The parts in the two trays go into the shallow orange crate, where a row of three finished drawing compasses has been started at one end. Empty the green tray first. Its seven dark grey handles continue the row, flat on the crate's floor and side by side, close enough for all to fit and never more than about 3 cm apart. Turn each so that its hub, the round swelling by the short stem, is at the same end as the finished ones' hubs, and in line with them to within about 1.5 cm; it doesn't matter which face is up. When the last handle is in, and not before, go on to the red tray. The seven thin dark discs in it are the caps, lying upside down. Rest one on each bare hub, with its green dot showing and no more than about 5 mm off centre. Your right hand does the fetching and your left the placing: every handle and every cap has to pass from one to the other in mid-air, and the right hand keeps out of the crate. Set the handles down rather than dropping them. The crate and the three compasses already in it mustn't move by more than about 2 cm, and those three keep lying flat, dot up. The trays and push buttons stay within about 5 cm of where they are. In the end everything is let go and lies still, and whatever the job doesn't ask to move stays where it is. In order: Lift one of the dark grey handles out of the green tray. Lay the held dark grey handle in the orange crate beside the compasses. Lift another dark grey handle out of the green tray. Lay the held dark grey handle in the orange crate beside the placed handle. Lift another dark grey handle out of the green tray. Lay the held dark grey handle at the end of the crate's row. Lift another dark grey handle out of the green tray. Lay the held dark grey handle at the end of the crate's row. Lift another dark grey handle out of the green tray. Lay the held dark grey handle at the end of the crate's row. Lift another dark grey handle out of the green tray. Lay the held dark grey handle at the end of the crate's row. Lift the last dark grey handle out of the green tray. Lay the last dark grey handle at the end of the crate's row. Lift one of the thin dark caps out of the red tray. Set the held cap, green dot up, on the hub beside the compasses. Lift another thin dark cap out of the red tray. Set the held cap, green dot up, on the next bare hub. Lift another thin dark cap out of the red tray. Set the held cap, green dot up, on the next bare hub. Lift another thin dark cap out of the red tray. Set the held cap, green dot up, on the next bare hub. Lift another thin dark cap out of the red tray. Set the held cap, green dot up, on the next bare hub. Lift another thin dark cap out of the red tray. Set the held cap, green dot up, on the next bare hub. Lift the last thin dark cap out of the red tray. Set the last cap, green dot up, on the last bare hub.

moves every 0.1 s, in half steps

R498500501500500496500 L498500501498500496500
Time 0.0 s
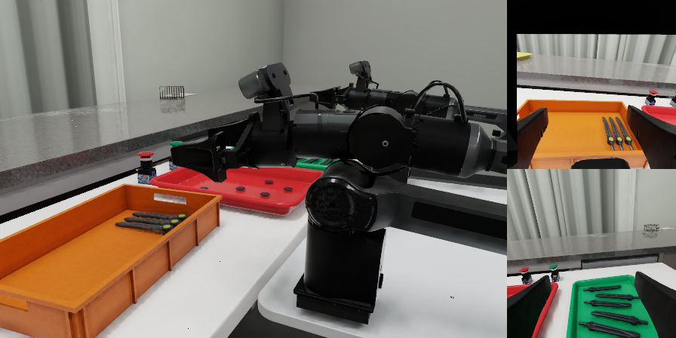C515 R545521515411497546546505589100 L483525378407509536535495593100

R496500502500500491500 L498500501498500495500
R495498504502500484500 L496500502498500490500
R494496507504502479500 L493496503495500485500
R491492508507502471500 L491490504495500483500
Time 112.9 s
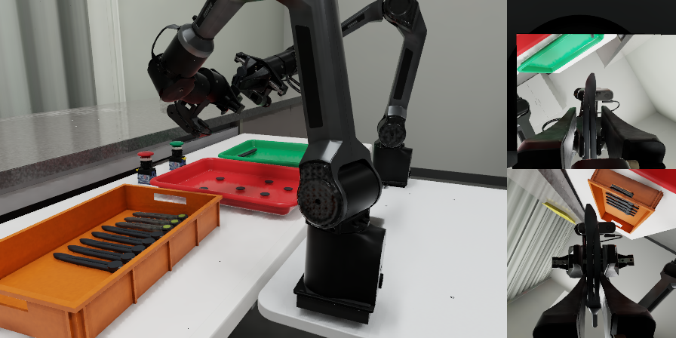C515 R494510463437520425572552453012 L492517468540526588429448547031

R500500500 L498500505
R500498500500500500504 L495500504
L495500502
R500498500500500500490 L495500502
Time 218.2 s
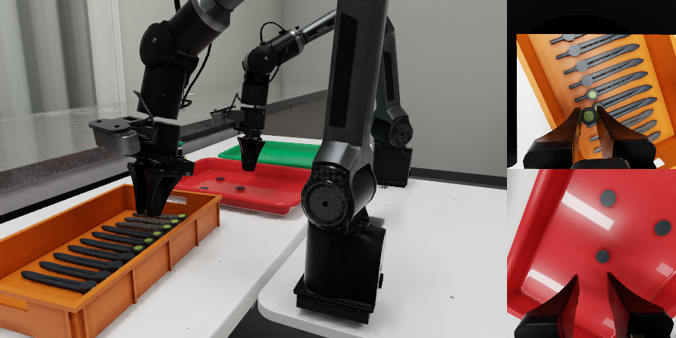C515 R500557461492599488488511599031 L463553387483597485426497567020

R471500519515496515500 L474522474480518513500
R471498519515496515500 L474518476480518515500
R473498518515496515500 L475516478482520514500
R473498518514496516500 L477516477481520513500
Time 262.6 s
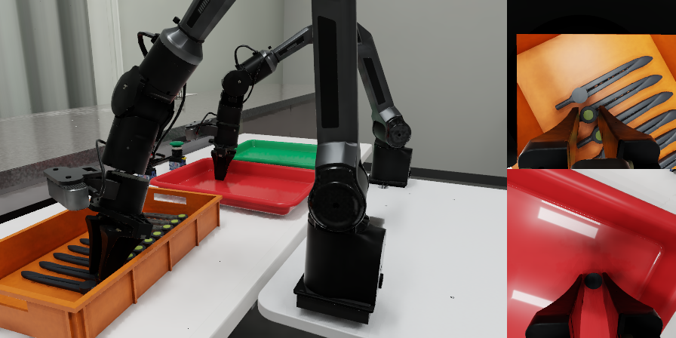C515 R483568483484599500506501600020 L452566368474594477433500574025

R503458497492504508500 L500436504504496500500
R506442493484508514500 L504416505508494499500
R505422481475510522500 L520410526521492493500
R495410469470508531500 L536414543532490488500
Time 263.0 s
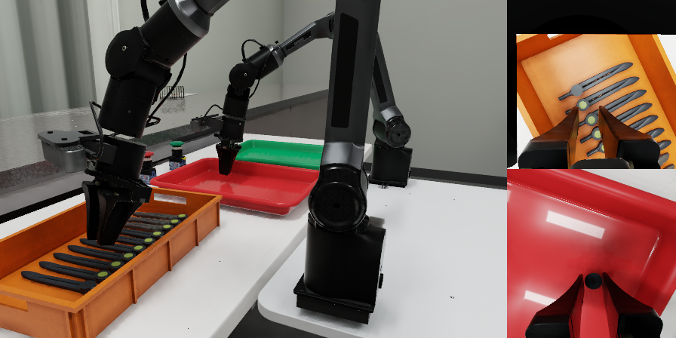C515 R486564482481598492511510599020 L453553370475595483430495571025

R492410458468506532500 L547430558537494484500
R493418453467506530500 L550444565538496483500
R490430458474504525500 L540460557531498486500
R492430458474506525500 L541466558532498488507
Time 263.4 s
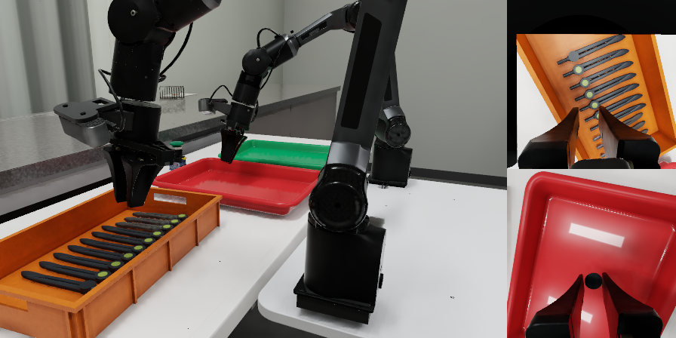C515 R488555475470593478513527595020 L460544379484599500427489568026

R494426452471506524500 L543466564534500487507
R494430457473506523500 L539470559530500489500
R498422455470506522500 L542468565533500486500
R505414452468508523500 L546466569535498485500
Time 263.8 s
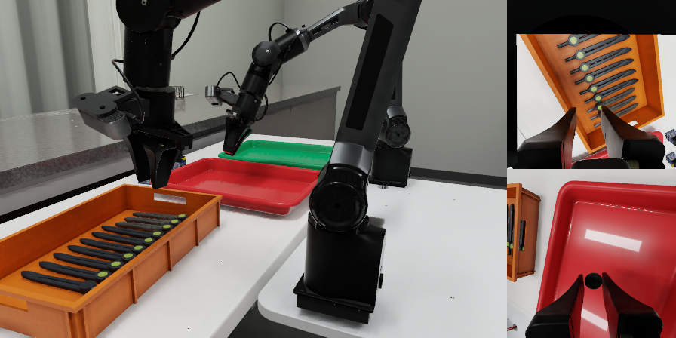C515 R490548469463587467515541590020 L467539387491598515426483565031

R505418456472506521500 L542470565533498486500
R508412457469506520500 L545470568533498486500
R514408457466506517500 L549468572535500485500
R515412460468504516500 L548472569535500485500
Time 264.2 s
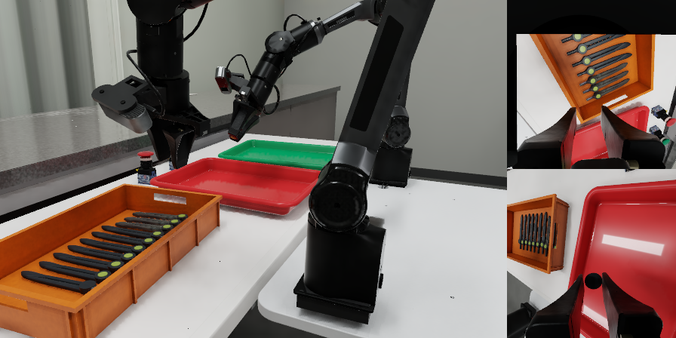C515 R493537463455578456515555582020 L473534395496595531425477562031

R521408463466500513500 L553472571536498482500
R526404465464498512500 L557470575537498479500
R525410467465496511500 L553472571535498480500
R528406468464494512500 L556466574537500479500
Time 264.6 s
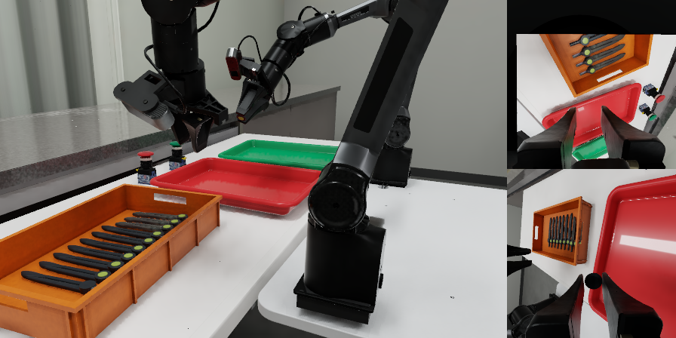C515 R497526459452568445513567573020 L479530404500589545423471557031

R529402467462490512500 L560462576540498476500
R526410469466490513500 L553466571536498478500
R529406466465488515500 L556460572540498476500
R532404464464486518500 L558456573542500475500
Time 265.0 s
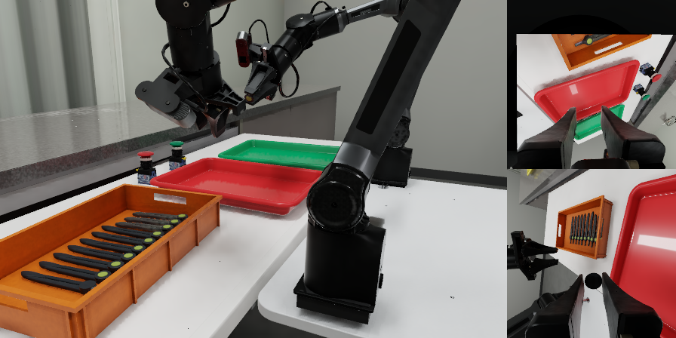C515 R502516457449557435507577563020 L486525412506581558421468552031

R529412467466486517500 L553458566538500477500
R537406460463484521500 L557448571542500475500
R545400454458484523500 L562440577546500471500
R550398445455482526500 L568428581552500469500
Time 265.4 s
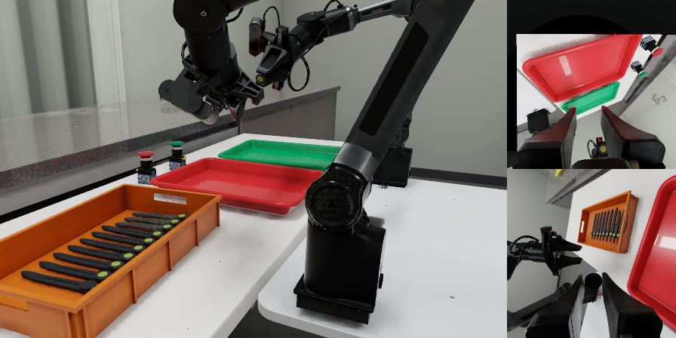C515 R508506453449542426497586551020 L494518421512569572419465547031

R550398441452482530500 L570420581555500465500
R540410441456482530500 L564416572555500465500
R532422438458484529500 L559414566553500466500
R521436449466486522500 L542430551542498471500
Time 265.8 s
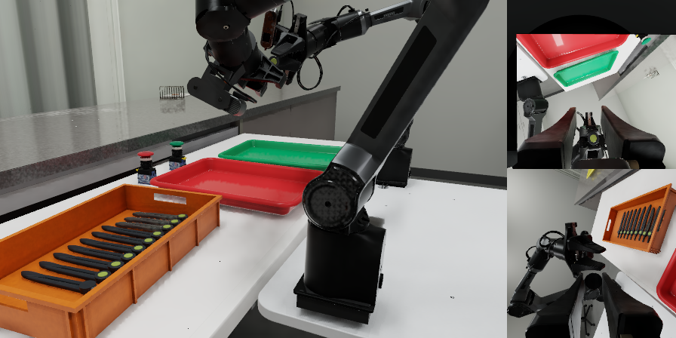C515 R514498446449523418484592536020 L504509430520549585416464541031

R513446466476490515500 L536432543538498472500
R505454481482492510500 L530436539536498473500
R503458486484492507500 L531436536536500473500
R503460486484492507500 L525442533533500475500
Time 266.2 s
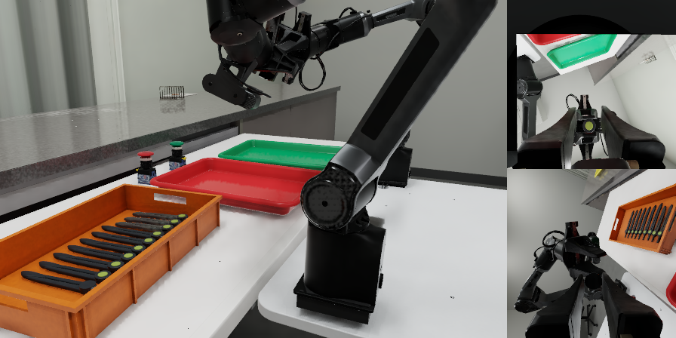C515 R514497444449520417481592534020 L508503435523537590414464537031

R503460486485492506500 L520446526528500475500
R505460487485492506500 L517450523526498475500
R505466487486492504500 L513454520524498476500
R504474489491494504500 L513456519523500477500
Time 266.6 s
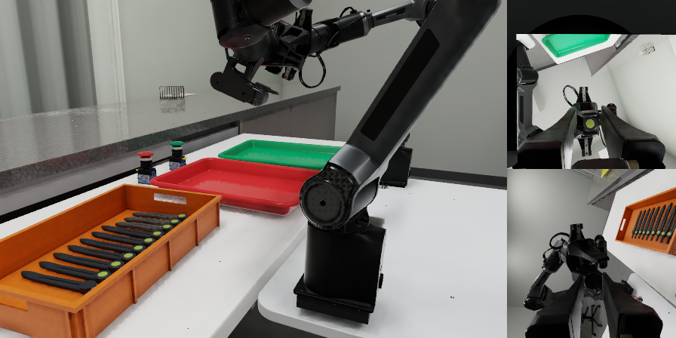C515 R515493443450515415479593529020 L511499437524529592413465534031

R501484493495496502500 L513456519523500477500
R498494496 L512456517523500479500
L512458517523500477500
L508462514520500480500
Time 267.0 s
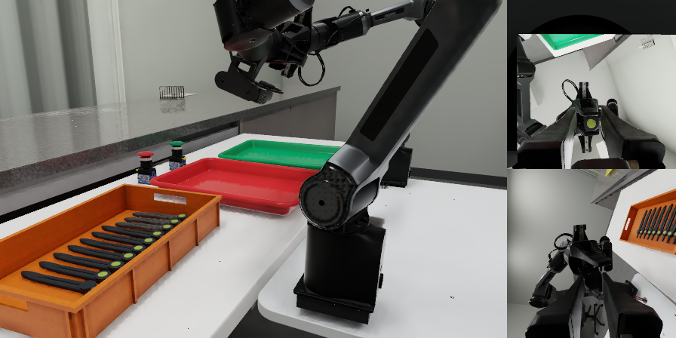C515 R515492442451513414478594527020 L512497438525524594412465533031

L505466511516500482500
L502470510514500483500
L502470510513500481500
L504470509513500481500
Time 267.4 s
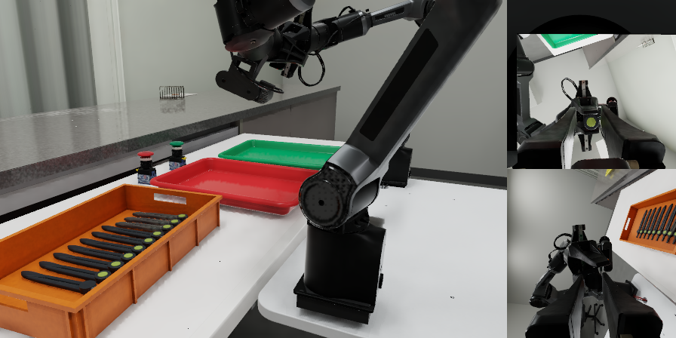C515 R515492442451513414478594527020 L513496438525523594412465532031

L502472510512500482500
L501474508511500484500
L501480506509500485500
L500486504507500490500
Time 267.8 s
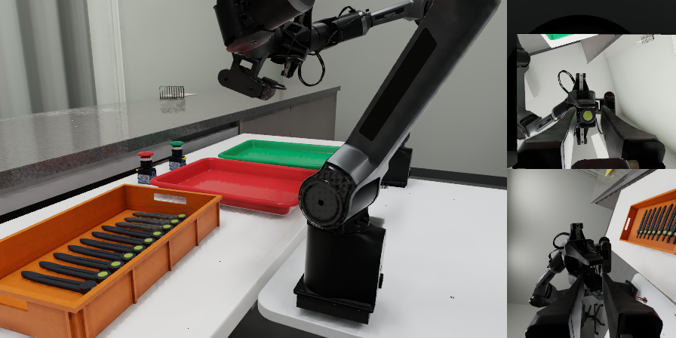C515 R515492442451513414478594527020 L513494439526517595410468530031

L501492502504502494500
hold
hold
hold
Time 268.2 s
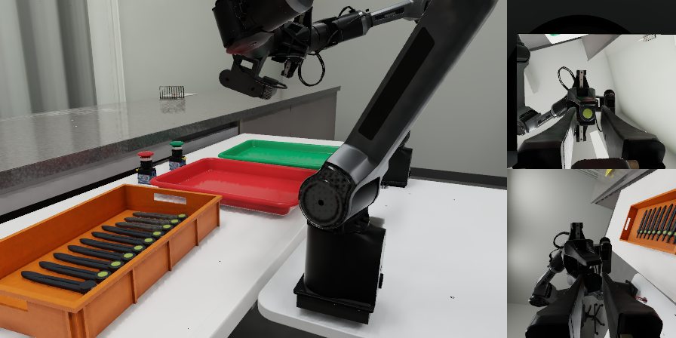C515 R515492442451513414478594527020 L513493440527516595410470531031

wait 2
L499500503
L501500506
L502498510
L503498512
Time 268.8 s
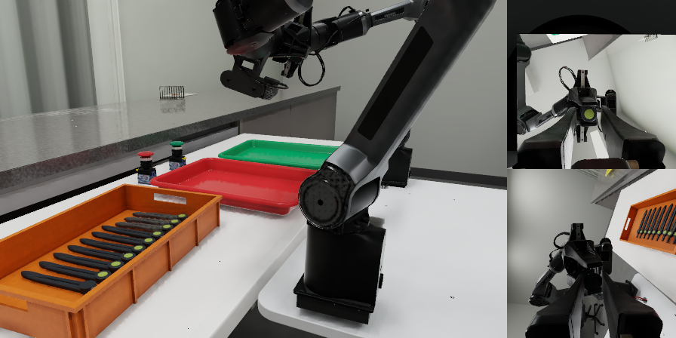C515 R515492442451513414478594527020 L514493440528516595410471532031

L501496513
L500494511
L499494512
L499494512
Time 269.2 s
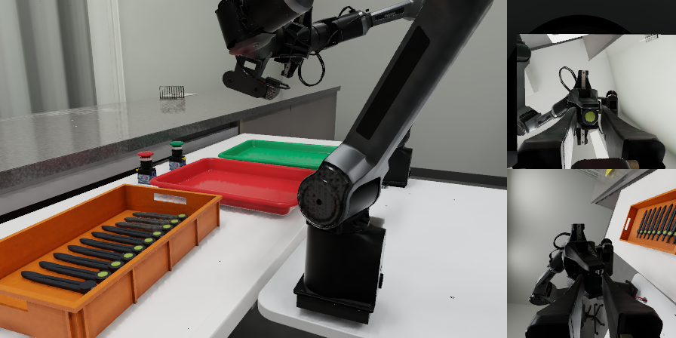C515 R515492442451513414478594527020 L514493442528516595410471532031

L498492510
L499492507
L498492505
L497494503
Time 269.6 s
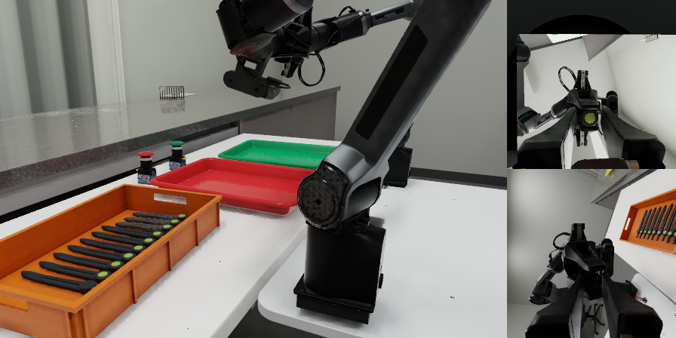C515 R515492442451513414478594527020 L514493442528516595410471532031

L497494503
L497494503
L499494503
hold
L500498500501498502483
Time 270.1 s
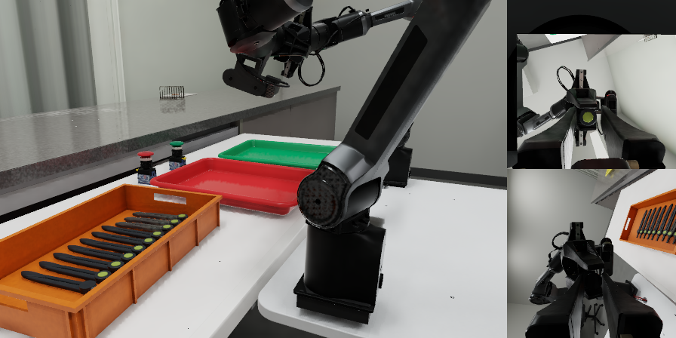C515 R515492442451513414478594527020 L514493443527516595410470531028

L500498500501500502483
L500498500500500500491
L499498498500500500495
L499498498500500500495
L499498498500500500495
L499498498500500500505
L500498500
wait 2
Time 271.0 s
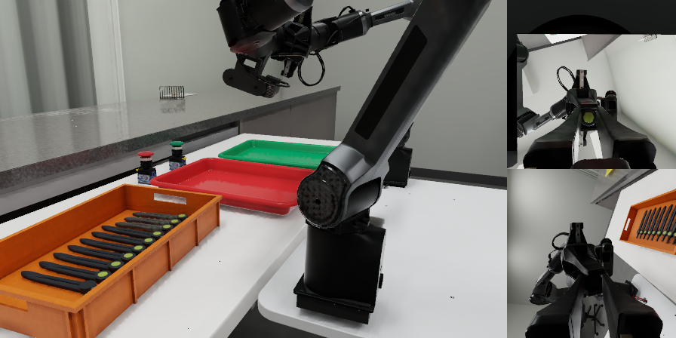C515 R515492443451513414478594527020 L514493443527516595410470531020

R500500500500500500514
R500500500500500500511
R500500500500500500506
hold
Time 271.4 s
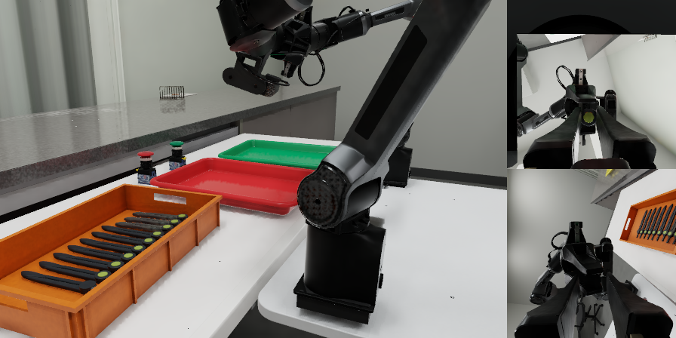C515 R515492442451513414477594527030 L514492443527516595410470531020

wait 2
R503502507504500498500 L495516489495498504500
R506504515508502499500 L489530479491496508500
R508510523514502496500 L481554467480492513500
R512512527520504496500 L477572458472492517500
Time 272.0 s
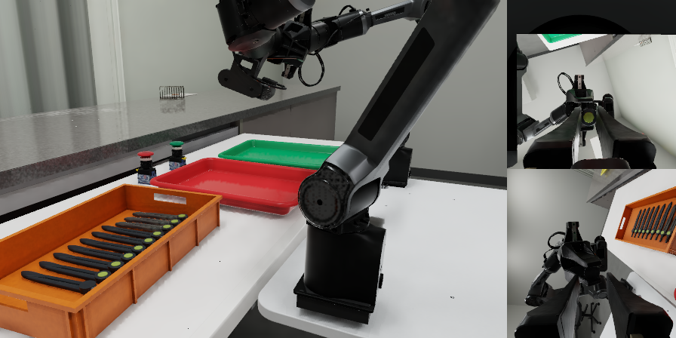C515 R515493444451518415479593531030 L512496440523522595410467529020

R511506521514502498500 L484560468477496512500
R510512522518502496500 L479564468474496511500
R507520525522502495500 L475570463470496511500
R505520526522504495500 L476568465469496509500
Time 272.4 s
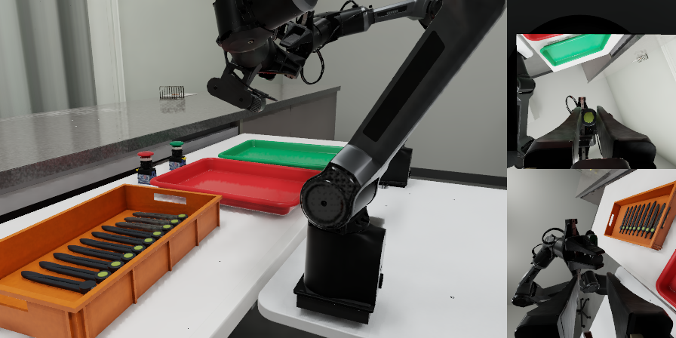C515 R517496447452528417481589541030 L508504434518536592412464531020

R503528527524504494500 L469572464465496511500
R501534528527504492500 L462576462462496512500
R498528525523504492500 L467562469467498510500
R494534527525506491500 L456562465465498511500
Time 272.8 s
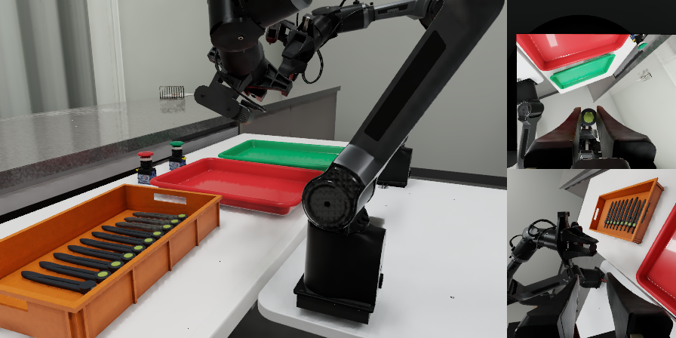C515 R518501450455541421484584552030 L503513428514552584415463537020

R491540528526506491500 L448564462464498512500
R488536527523506492500 L452556466468498512500
R485538526525506491500 L450556461466498513500
R483542527526506491500 L444558452463498514500
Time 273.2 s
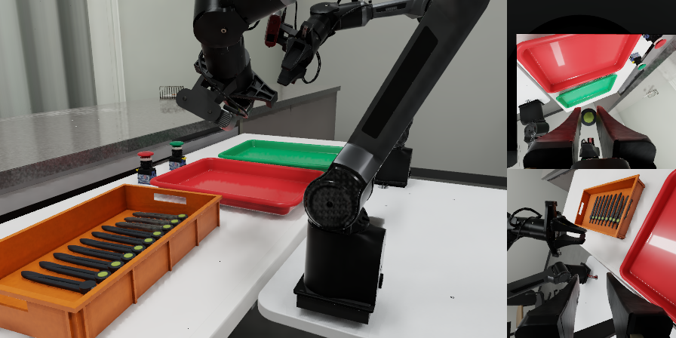C515 R518506453458553426487577562030 L497520423510566575417464543020

R484538524525506491500 L449554454466496513500
R482540528525508493500 L446554447464496513500
R481542530528508494500 L443554440463496516500
R478538529526508495500 L445548443465498515500
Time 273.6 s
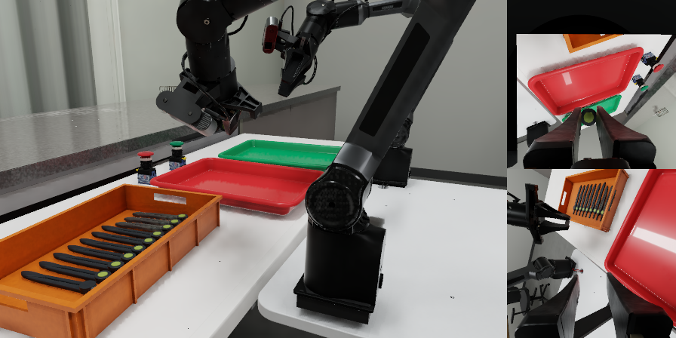C515 R519513455463564433490569572030 L490526415506578563419467548020

R475538533529508496500 L442548438463498516500
R471540534530510498500 L437548431462498517500
R471536534528510499500 L441544434464498518500
R470536537529510501500 L439542431462500519500
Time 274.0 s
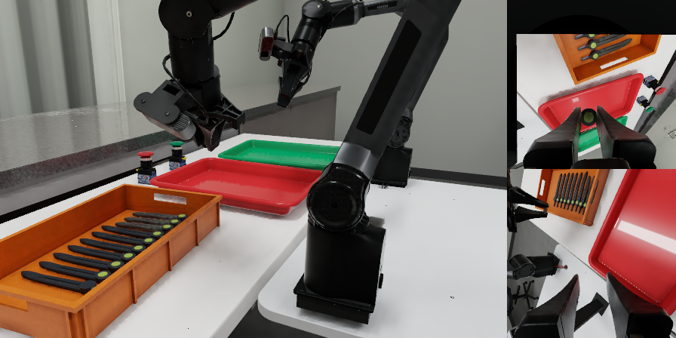C515 R519519458468575442493559580030 L483532407501587549420471553020

R469536538530510500500 L435540426461500520500
R470532537529508502500 L439538431462500519500
R469532540531508502500 L437536425461502520500
R469532540532508503500 L431536421459502522500
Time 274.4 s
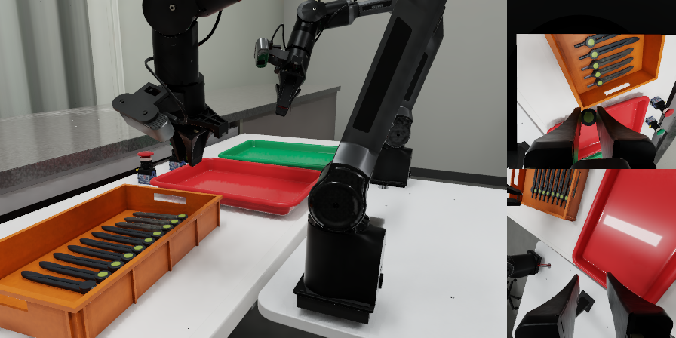C515 R518525461473584452495549587030 L477536398498594534422477558020

R469530540530508504500 L432532425461502521500
R469530540530508504500 L431532421462502523500
R468530542533506505500 L428532416458504525500
R468526540531506506500 L432530420460504524500
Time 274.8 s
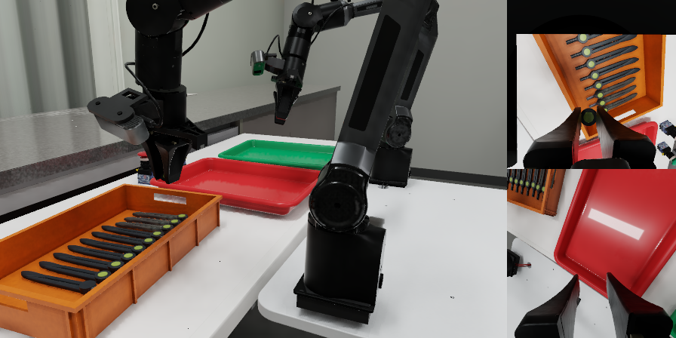C515 R518531465478591464497537593030 L470540388492598518423482562020

R466526543534506507500 L429530418458506525500
R466526543534504507500 L427530414457506526500
R466522543532504508500 L430528419460508524500
R466522543532504508500 L432532420458510525500
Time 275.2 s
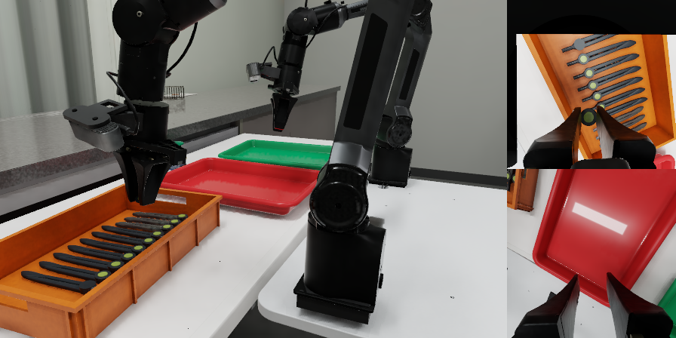C515 R517536468483596476499524597030 L463545378487599502424489564020

R468520542532502508500 L436534423458514523500
R469518540530502509500 L440534428459514522500
R472512536525502511500 L453528442467516519500
R473508534523500512500 L463526455472518517500
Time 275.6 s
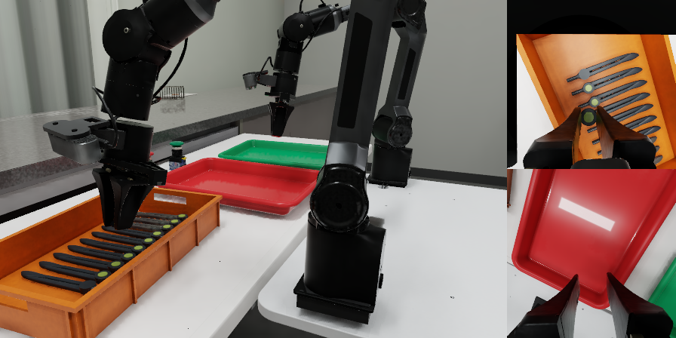C515 R516540471486598486500514599030 L457551370482598488425494566020

R472504532521500513500 L469526464476518515500
R473504529521500513500 L470526467478520514500
R473500529519500513500 L470522472480520513500
R473498527517500514500 L472516477481520513500
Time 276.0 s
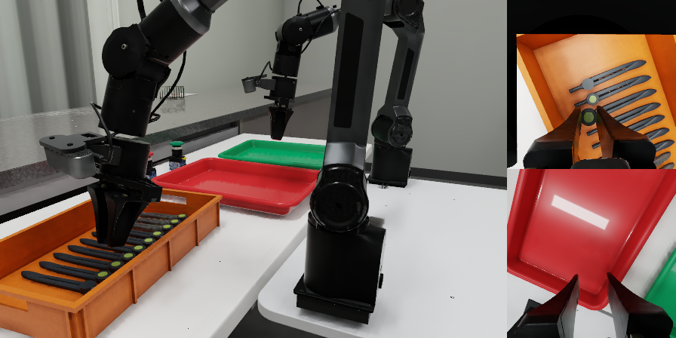C515 R516541472487599491499509600030 L456555367481597483426497567020

R473498527515498513500 L473512479481520513500
R473498527515498513500 L476512480481522513500
R474498526515498513500 L476512480481522511500
R474496526515498515500 L478510484482522510500
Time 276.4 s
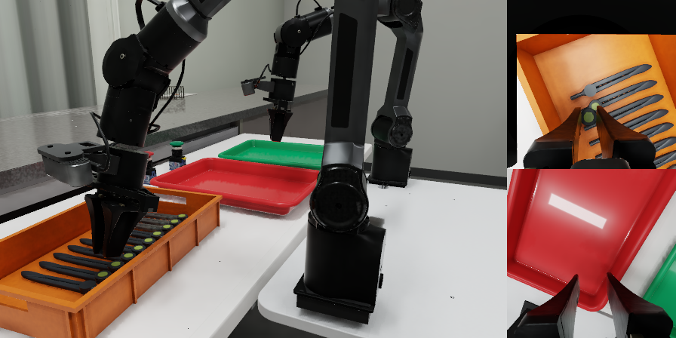C515 R516542473488599493499507600030 L455558365480596479426499567020

R474494525515498515500 L479504487485522511500
R476492524513498514500 L480500489487522510500
R476492524511500515500 L481498491489522509500
R476492524511500515500 L481496491489520509500
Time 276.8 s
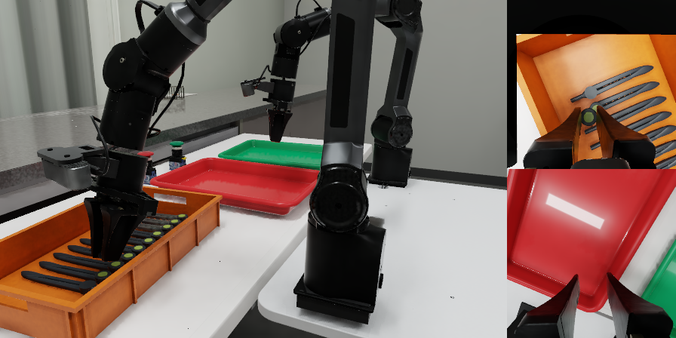C515 R515543474487599495499505600030 L455559365479595478426500568020

R478492520510500513500 L481496491489520509500
R484494514507498510500 L481496491489520509500
R491494508505498507500 L483496492491518508500
R495496504 L488496492492514506500
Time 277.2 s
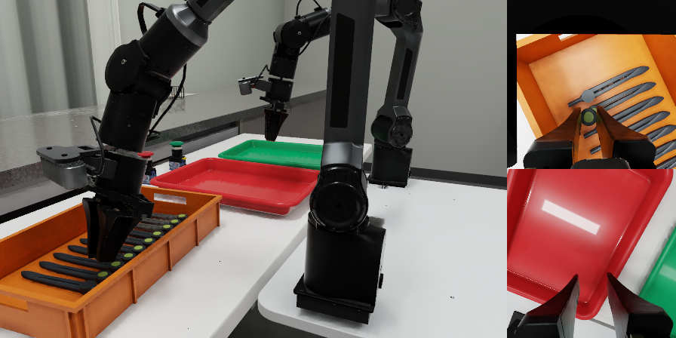C515 R513542476483599499499501600030 L453559365475594477430499572020

R499496503 L490496493493510503500
L496496495495506502500
L497496497
hold
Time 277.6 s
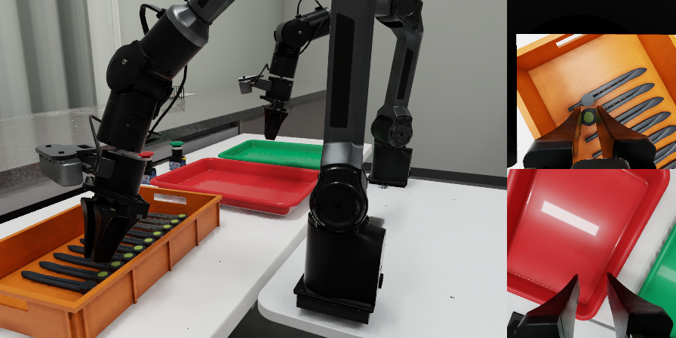C515 R513542476482598499498501600030 L452559364473593476433500574020

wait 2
L495506493
L489514490
L484522483
L485526480
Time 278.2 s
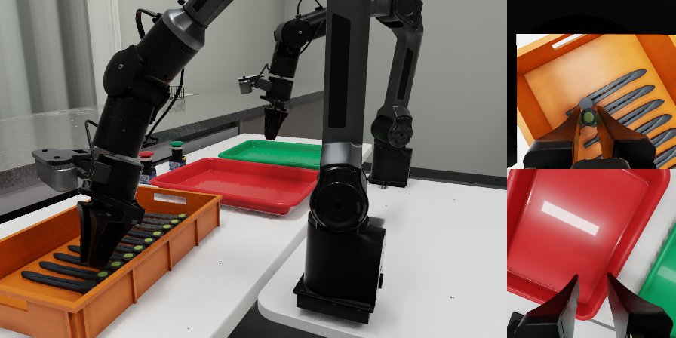C515 R513542476482598499498501600030 L451561363473593476434500575020

L488520483
L493518488
L495518489
L497516493
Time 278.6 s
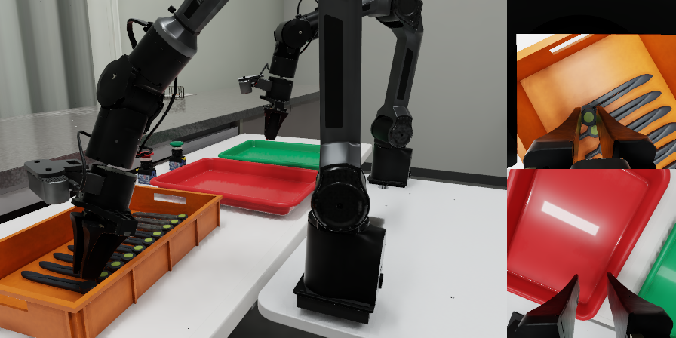C515 R513542476482598499498501600030 L449563362473593476434500575020

L499518494
L499518494
L500518496
L502514495
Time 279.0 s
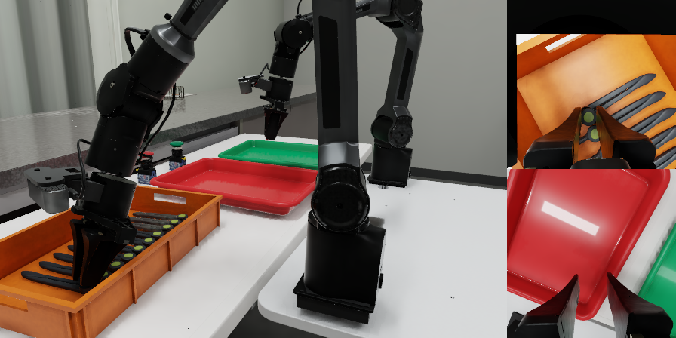C515 R513542476482598499498501600030 L449566362472593476434500575020

L502510495
L501506493
L502504495
L502504495
L502502495
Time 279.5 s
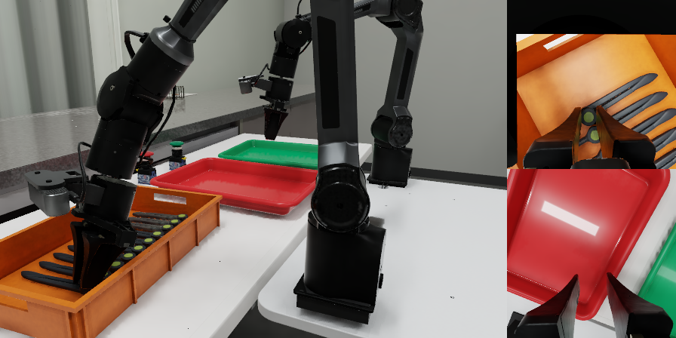C515 R513542476482598499498501600030 L449566362472593476434500575020

L502502495
L503502497502498499514
L502502499502498499506
hold
